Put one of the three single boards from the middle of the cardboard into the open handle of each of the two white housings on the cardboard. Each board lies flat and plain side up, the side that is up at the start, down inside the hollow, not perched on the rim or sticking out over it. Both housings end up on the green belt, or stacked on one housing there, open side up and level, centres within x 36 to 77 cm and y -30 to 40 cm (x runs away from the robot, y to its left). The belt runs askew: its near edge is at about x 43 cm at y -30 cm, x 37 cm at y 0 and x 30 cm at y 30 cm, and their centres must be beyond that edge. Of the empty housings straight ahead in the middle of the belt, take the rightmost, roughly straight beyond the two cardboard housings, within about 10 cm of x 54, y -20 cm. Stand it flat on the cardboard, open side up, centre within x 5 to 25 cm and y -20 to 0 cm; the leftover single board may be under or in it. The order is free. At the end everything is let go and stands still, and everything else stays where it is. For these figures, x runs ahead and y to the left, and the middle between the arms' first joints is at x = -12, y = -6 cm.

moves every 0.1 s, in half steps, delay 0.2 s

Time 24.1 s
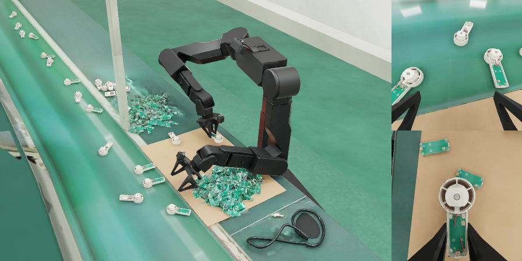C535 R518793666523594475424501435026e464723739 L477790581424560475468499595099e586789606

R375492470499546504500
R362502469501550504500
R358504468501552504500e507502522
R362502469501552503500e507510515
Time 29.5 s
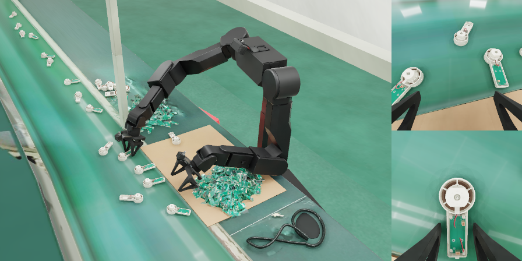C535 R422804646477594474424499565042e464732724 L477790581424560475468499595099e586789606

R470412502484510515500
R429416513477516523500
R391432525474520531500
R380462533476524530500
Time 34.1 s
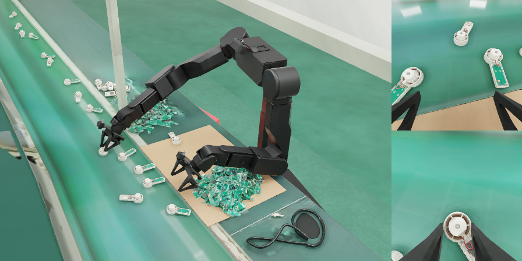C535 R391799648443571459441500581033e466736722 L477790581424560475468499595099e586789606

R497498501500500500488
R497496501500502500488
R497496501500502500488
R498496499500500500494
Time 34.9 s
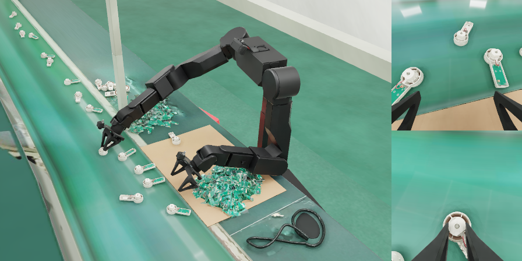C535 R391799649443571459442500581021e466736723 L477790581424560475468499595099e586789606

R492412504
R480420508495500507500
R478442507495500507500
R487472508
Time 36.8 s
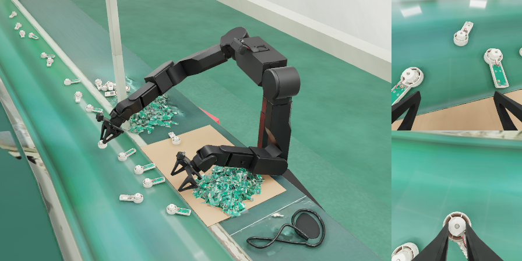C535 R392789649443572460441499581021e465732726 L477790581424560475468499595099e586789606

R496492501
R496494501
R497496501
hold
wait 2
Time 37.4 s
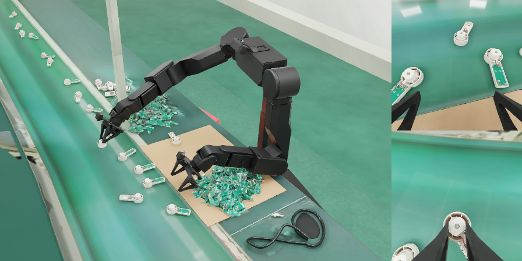C535 R391788648443571459441499581021e465732727 L477790581424560475468499595099e586789606

R515500501500496500500
R532500501500490500500
R573504499500472500500
R608514496500456500500
R637530498501446496500
R647538500504444495500
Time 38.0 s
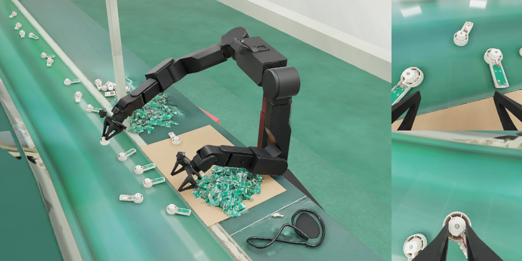C535 R398783648447569452432499573021e465731733 L477790581424560475468499595099e586789606

R644528497503444497500
R642520496503444499500e524516551
R641520498503446499500e523520542
R642524500499448496500
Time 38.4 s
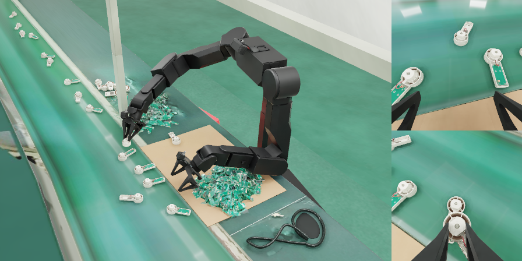C535 R423785647469571436409499542021e468731746 L477790581424560475468499595099e586789606

R638520501501446498500
R635518502503446499500
R638520501503446497500
R638516501501446498500
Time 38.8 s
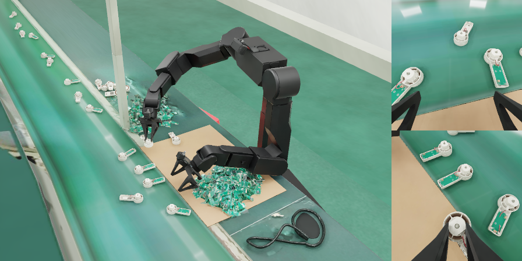C535 R448787647496571429400499505021e471732752 L477790581424560475468499595099e586789606

R633514501501446498500e505518493
R633512503503446499500e505522487
R622514497501452498500
R625516490499454496500
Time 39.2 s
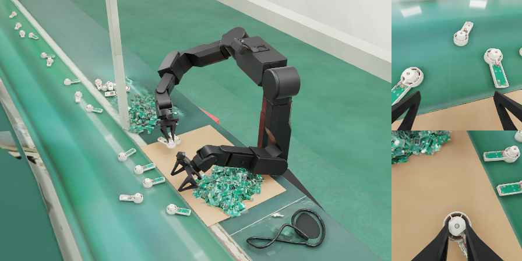C535 R473788648522572434405499468021e471732752 L477790581424560475468499595099e586789606

R608530488499460496500
R593540491499466496500
R563550495502480494500
R544554497502488494500
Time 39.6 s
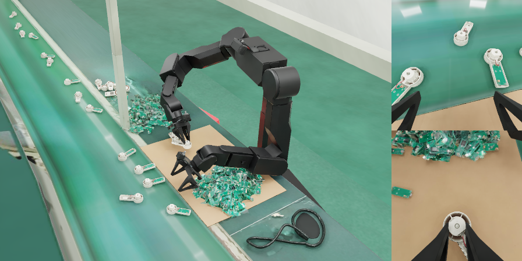C535 R491790648539572442418498443021e470734748 L477790581424560475468499595099e586789606

R527546497502494494500
R518538498
R517526495
R518520496
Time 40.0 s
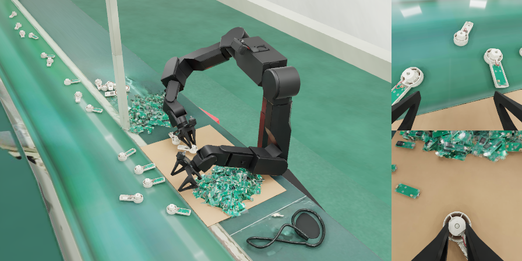C535 R496796648544571445422499437021e471737746 L477790581424560475468499595099e586789606

R519516494
R518516496
R518516496
R518516496
R518516496
R518516496
R516512497
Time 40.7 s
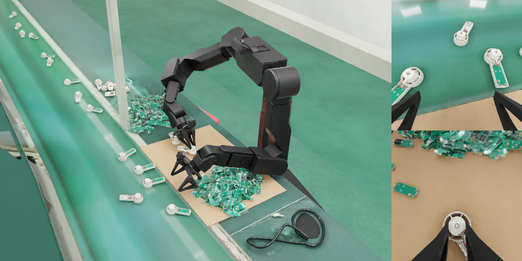C535 R496797647544571445422499437021e471738745 L477790581424560475468499595099e586789606

R509508499
hold
hold
hold
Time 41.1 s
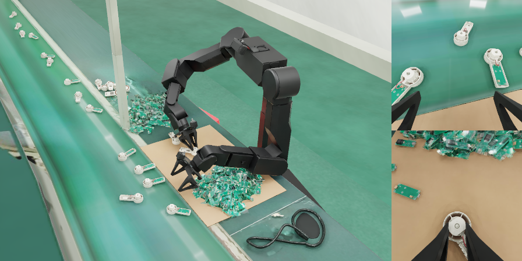C535 R498798647545571446423500436021e472739744 L477790581424560475468499595099e586789606

hold
R501502498500500500523
R500500500500500500523
R500500500500500500516
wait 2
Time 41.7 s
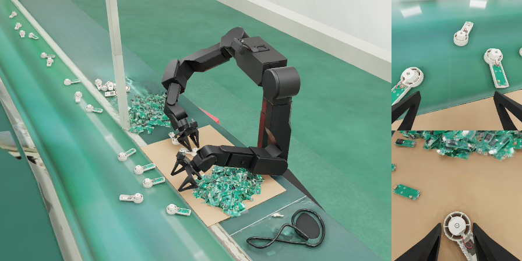C535 R498798647545571446423501436042e472740744 L477790581424560475468499595099e586789606

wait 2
R502486501
R504470501
R518458502506486506500
R528454504511470517500
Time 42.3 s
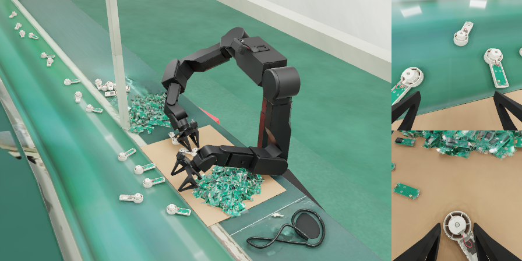C535 R499798647546571447423502437043e471738743 L477790581424560475468499595099e586789606

R525456496513456524500
R529464489513450524500
R531478492512450526495
R529484498511452527495
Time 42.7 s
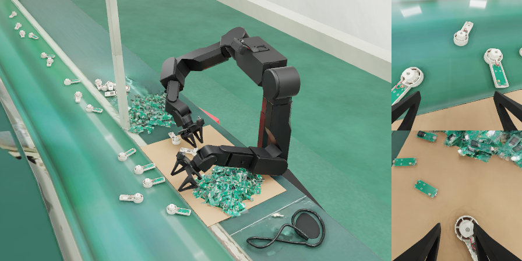C535 R505793649547582468441502419043e467733734 L477790581424560475468499595099e586789606

R529486498510450531494
R531484496508450531500
R531486496504450531500e494470417
R530488500504448531500e499474421
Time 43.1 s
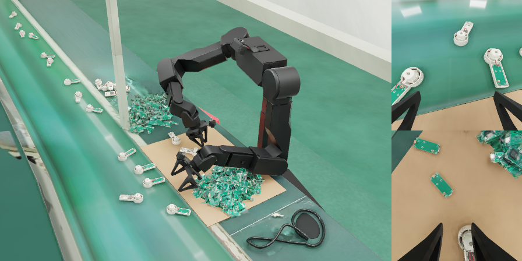C535 R511793649537592490471502404036e463727718 L477790581424560475468499595099e586789606

R530490500500450530500
R530488498497450531500
R527490501495450532500
R527492501493450531500
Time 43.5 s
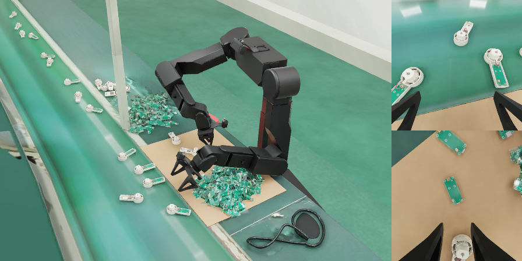C535 R516793649522598501500501400036e463725704 L477790581424560475468499595099e586789606

R532498501494462521500
R533504503496472516500
R520510503497484509500
R516514504499492502500
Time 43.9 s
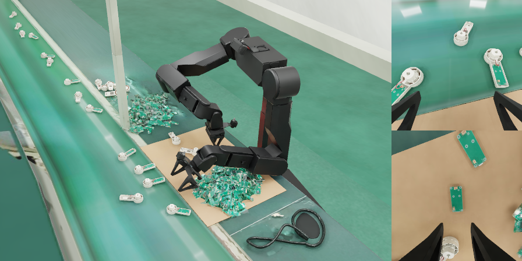C535 R522794649503600502527501404036e466723692 L477790581424560475468499595099e586789606

R507510505
R505506504
hold
hold
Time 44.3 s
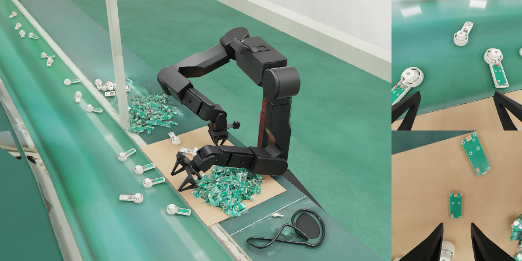C535 R524796649500600501532501405036e467725689 L477790581424560475468499595099e586789606

hold
R503512503
R509522505
R512520509
R506520506
R497520501
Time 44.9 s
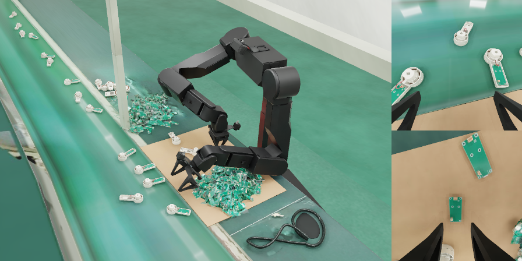C535 R526798650501600501533500406036e468727689 L477790581424560475468499595099e586789606

R501522503
R502520505
R498518506
R498518506
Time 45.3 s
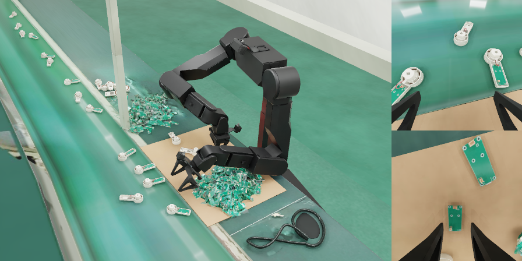C535 R526801650500600500533500406036e469731689 L477790581424560475468499595099e586789606

R498518506
R498514506
R495508507
R495504507
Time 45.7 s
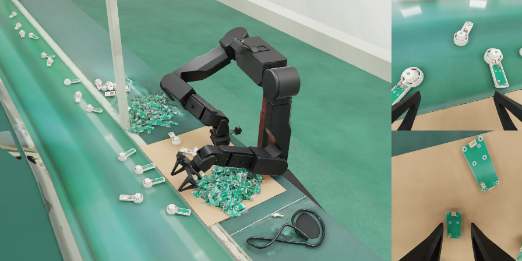C535 R527804649500600500534500406036e470733690 L477790581424560475468499595099e586789606

R494504506
R494504506
R494504506
R494504506
R494504506
R496502505
R497502503
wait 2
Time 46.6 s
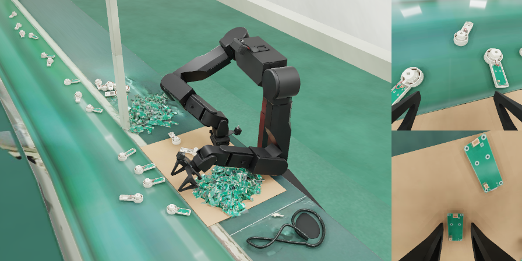C535 R526805650500600500533500406036e470734690 L477790581424560475468499595099e586789606

R499500502500502500495
R499500502500502500495
R499500504500500500492
R499500504500500500492
R501500503500500500492
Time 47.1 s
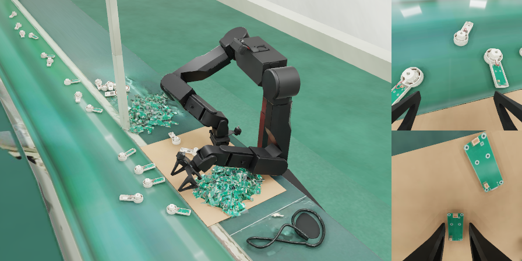C535 R526805650500600500533500406030e470734690 L477790581424560475468499595099e586789606

R502500501500500500492
R501500503500500500492
R501500503500500500492
R502500501500500500492
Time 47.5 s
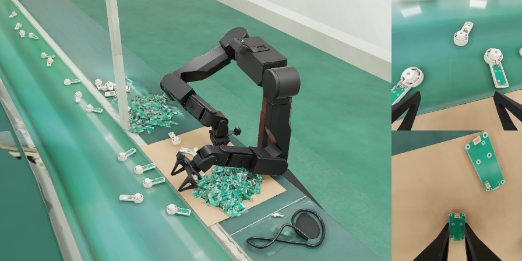C535 R526805650500600501533501406019e470734691 L477790581424560475468499595099e586789606

R501500503500500500495
R501498503500500500495
R501484503500500500506
R502470501
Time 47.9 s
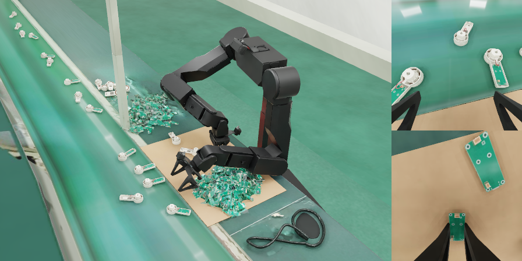C535 R526805650500600501533501406018e469733691 L477790581424560475468499595099e586789606

R498450499
R491432495497496503500
R490450492494494504500
R499474491495494502500
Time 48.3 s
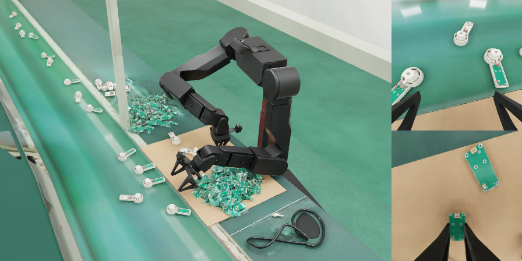C535 R526800651502600503530502405018e469731690 L477790581424560475468499595099e586789606

R506488494
R505488493
R506488494
R505490493
R506490494
R506488494
R505488493
R505490493
R506490494
R506490494
R505488493
R499480496497504501500
R494470498497510501500
R467468514497522501500
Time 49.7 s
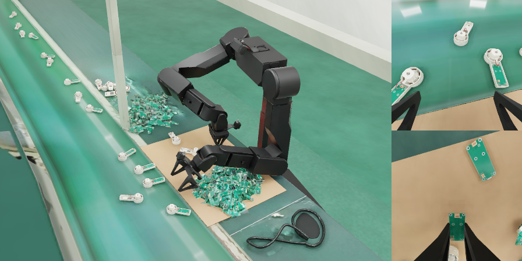C535 R525797651500600502530502405018e467725691 L477790581424560475468499595099e586789606

R437472526497536503500
R418482538499548504500e466454594
R421484537499550504500e471456592
R421484537499548504500
